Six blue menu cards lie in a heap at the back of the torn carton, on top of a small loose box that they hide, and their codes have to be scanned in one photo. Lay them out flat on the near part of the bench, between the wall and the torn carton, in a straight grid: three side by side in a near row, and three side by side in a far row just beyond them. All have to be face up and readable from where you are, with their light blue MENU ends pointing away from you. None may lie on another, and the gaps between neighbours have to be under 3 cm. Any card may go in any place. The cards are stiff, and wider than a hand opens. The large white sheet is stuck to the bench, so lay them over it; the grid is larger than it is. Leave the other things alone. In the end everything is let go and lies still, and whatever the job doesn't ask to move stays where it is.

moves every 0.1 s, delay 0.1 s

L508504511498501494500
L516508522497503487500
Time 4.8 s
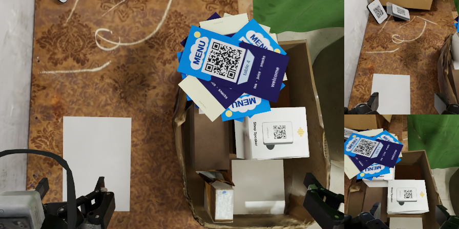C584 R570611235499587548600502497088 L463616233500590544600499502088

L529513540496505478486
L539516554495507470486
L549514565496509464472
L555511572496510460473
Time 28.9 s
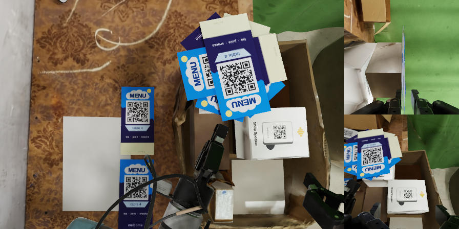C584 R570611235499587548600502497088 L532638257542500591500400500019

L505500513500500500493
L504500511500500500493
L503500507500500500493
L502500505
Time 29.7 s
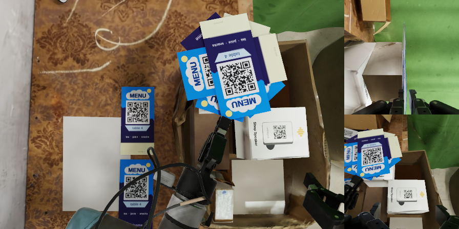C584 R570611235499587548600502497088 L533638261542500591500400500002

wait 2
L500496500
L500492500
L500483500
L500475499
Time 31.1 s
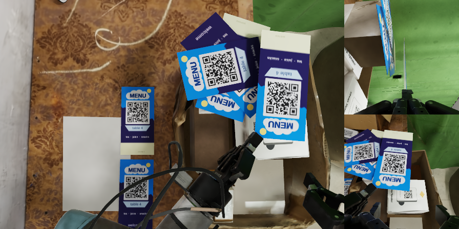C584 R570611235499587548600502497088 L552632248573501568507401493002

L547492440510547505498
L538489440511548504498
L524487441511548503498
L513486443511548502498
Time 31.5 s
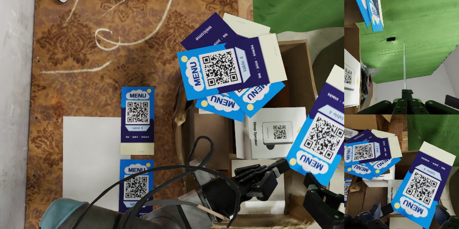C584 R570611235499587548600502497088 L564630234594499535506402482002

L497486447510548502498
L485487450509548502498
L468491456509548503498
L455495460508548504498
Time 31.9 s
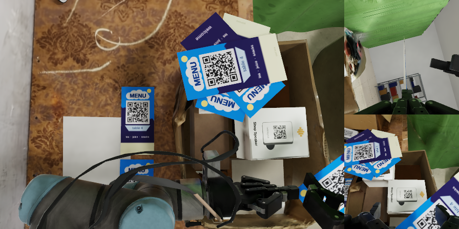C584 R570611235499587548600502497088 L563626221600499495498404472002

L438503467507548507498
L425511472507548509498
L411521479506547512498
L401528484506546514498
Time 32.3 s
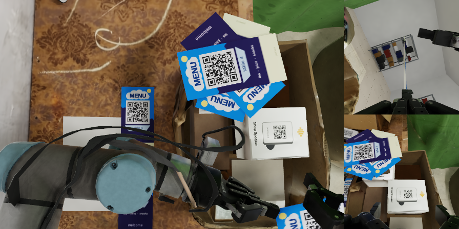C584 R570611235499587548600502497088 L549627213590506456490406468002

L395536490505543516498
L391541494505541518498
L390545498504539519498
L390548500504537519498
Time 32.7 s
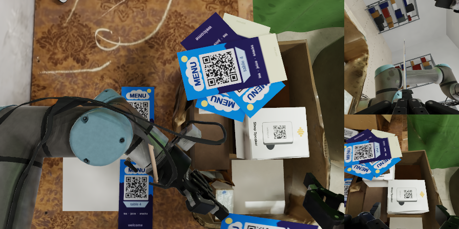C584 R570611235499587548600502497088 L524635211567519428491406467002

L391550503504536520498
L392552505504535520498
L393553507504534520498
L394554509504534519498
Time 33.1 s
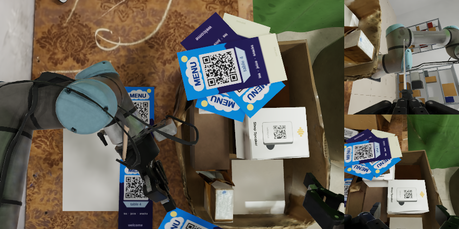C584 R570611235499587548600502497088 L498648213538531413496406465002

L394554511504534519498
L395555512504535519498
L395555515503536519498
L396556516503536519498
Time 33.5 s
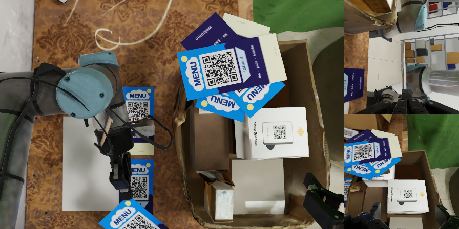C584 R570611235499587548600502497088 L473661216506538408500408462002

L398556518502538519498
L400557519502539519498
L408555520501538518498
L416553519500538516498
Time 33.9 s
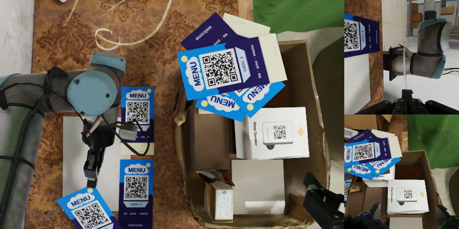C584 R570611235499587548600502497088 L449675221471539412502409459002

L432551516499533513498
L444550513498529511498
L463538509498520507498
L477526505499513505498
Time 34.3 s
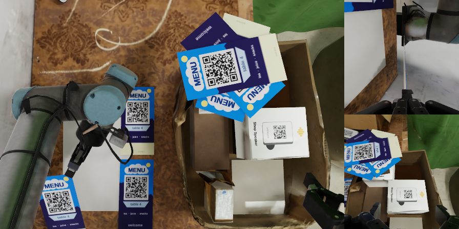C584 R570611235499587548600502497088 L433687226445534424501409459002

L488515502499507503498
L494507500500504501498
L497503500
L498501499
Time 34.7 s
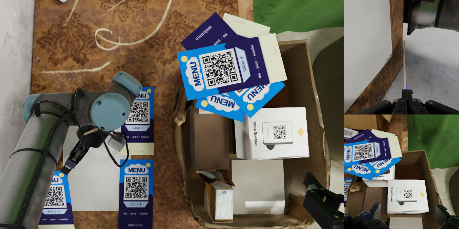C584 R570611235499587548600502497088 L430690227440532427500409459002

hold
hold
hold
hold
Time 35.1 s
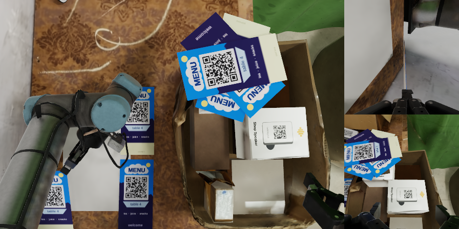C584 R570611235499587548600502497088 L429691226439532428500409459002

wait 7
L500504503
L500507504
L500508504
L501508504
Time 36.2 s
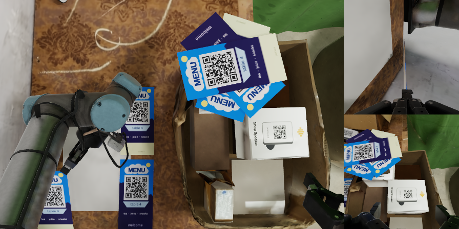C584 R570611235499587548600502497088 L429691227439533427500409459002

L501506503499500500523
L501504502499500500523
L500506502502500500523
L500509502504500501522
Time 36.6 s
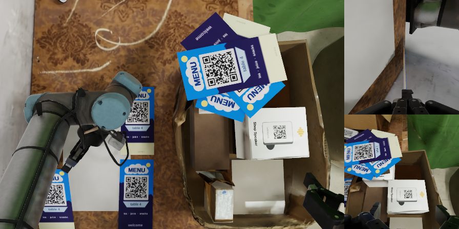C584 R570611235499587548600502497088 L430692228440532427500409459016

L500518505508500501508
L500527506511500501500
L500534507513500501500
L500538508514500500500
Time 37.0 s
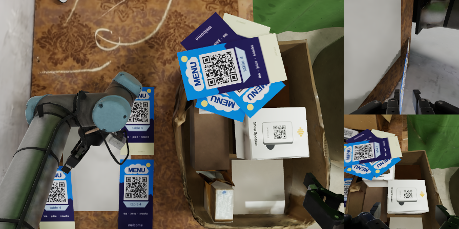C584 R570611235499587548600502497088 L430697229440537430500412453024

L500536506512500500500
L500532505510500500500
L500523507506500500500
L500515510504500500500
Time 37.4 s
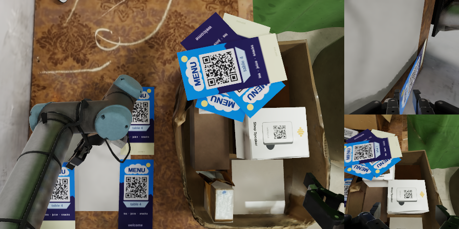C584 R570611235499587548600502497088 L430705231440544434500417444024

L500509515
L499504518
L507490520499495498500
L515476519497490495500
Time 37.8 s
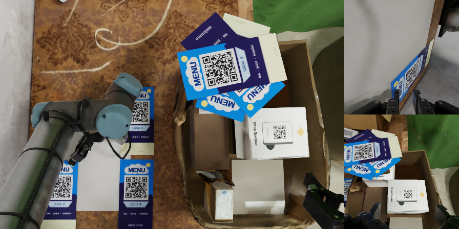C584 R570611235499587548600502497088 L430706234440546434500418443024

L530464521494481492500
L542455523492474489500
L555449528491467487500
L564444532490461486500
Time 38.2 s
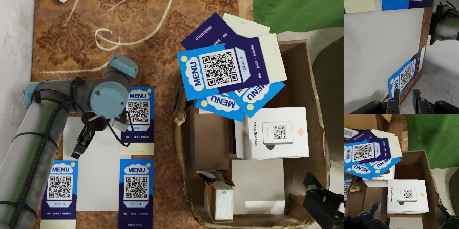C584 R570611235499587548600502497088 L437697240455546423504415447024

L571441537489458486500
L575438541489456486500
L577438544488455487500
L578437545488455487500
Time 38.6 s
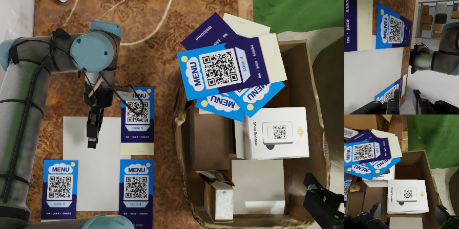C584 R570611235499587548600502497088 L455683248490541409510410458024

L579437544487455486495
L579437542487456485495
L578436541487456484495
L577436540487456483490
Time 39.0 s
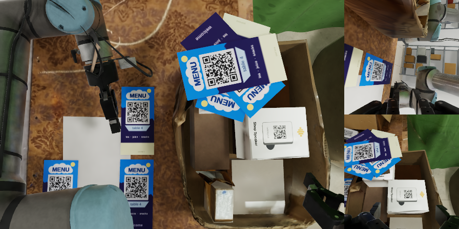C584 R570611235499587548600502497088 L474668257529530409513405472020

L573435542487456484500
L569435544487456484500
L560438546487459486500
L552442548488461488504
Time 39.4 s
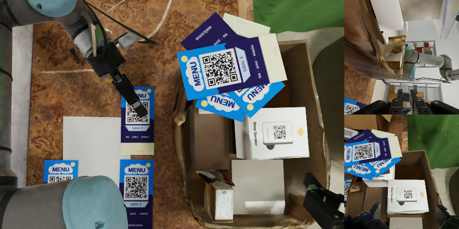C584 R570611235499587548600502497088 L492652266563514424507401488014

L542450547489465490505
L535459545490468492505
L524472533493477495505
L515483522496485497500
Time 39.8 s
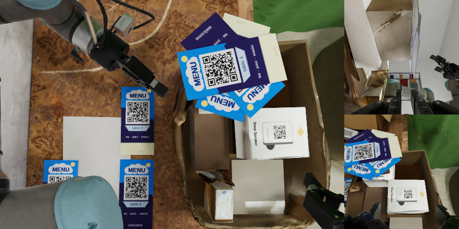C584 R570611235499587548600502497088 L503640277583502444501400498019

L508491512498492498500
L504496505499496499500
L502498502
hold
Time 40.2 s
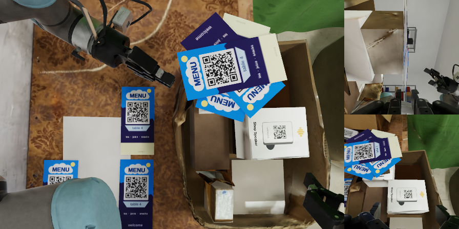C584 R570611235499587548600502497088 L505638280587500450500400500019

hold
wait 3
L505501497
L511501494
L519501490
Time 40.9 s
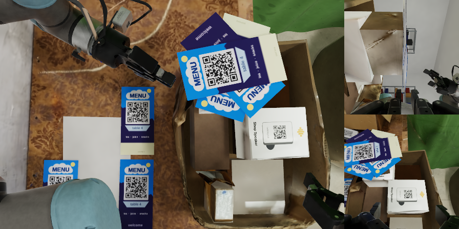C584 R570611235499587548600502497088 L505638280587500451500400500019

L526500487
L525500487
L523500488
L518500490500500500493
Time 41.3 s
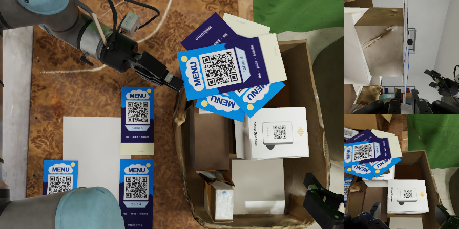C584 R570611235499587548600502497088 L511638276587500451500400500019

L514500493500500500493
L509500495500500500493
L506501497
L504501499500500500488
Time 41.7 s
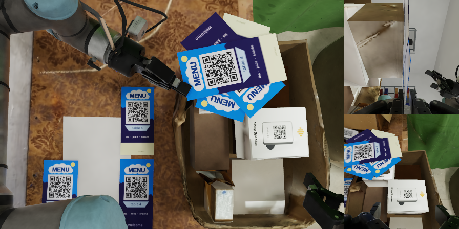C584 R570611235499587548600502497088 L514638275587500451500400500012

L502501500500500500488
L502500500500500500488
hold
hold
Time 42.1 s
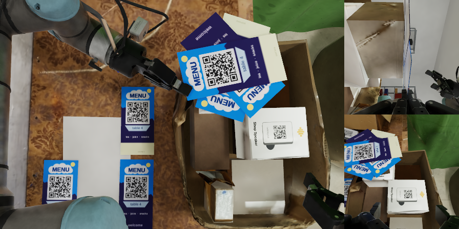C584 R570611235499587548600502497088 L514638274587500451500400500002

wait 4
L499496500
L499492500
L499483500
L499475500
L493476488504506500498
L487480477508511500498
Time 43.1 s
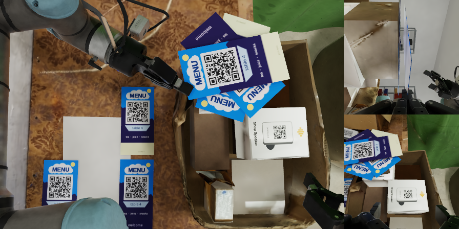C584 R570611235499587548600502497088 L515634274587500450500400500002

L476489462514519500498
L467497452518525501498
L455507448522531501498
L445514448524535502498
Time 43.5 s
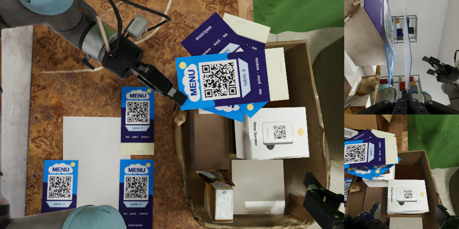C584 R570611235499587548600502497088 L508632265578506437499401488002

L433521456523539504498
L424526464522541505498
L414530480520542507498
L406534494517543508498
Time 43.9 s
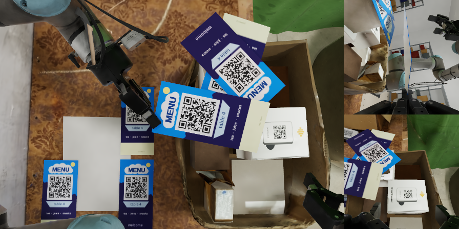C584 R570611235499587548600502497088 L492636255553522418494405470002

L403539512512541510498
L402543525508539512498
L405549534503536514498
L408555539500533515498
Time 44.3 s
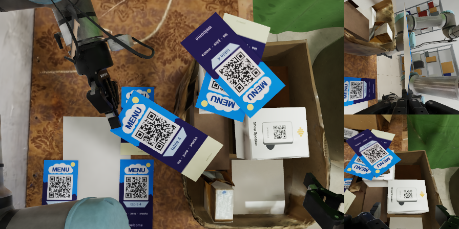C584 R570611235499587548600502497088 L469646258521534408490407463002

L411561539498531516498
L413565538497531517498
L413568535498531517498
L413569533500532518498
